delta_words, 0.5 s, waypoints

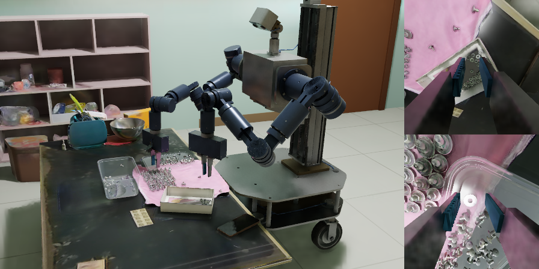R -225 832 1867, -2 100 -3, -65 1 76, 33. L 20 728 1545, -1 100 0, 77 1 -64, 19. Camera 848, 0 34 94, 100 0 0

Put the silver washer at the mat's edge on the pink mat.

R down 5 away 1 tipaway 0 open 1 L right 0 tipaway 0 close 1
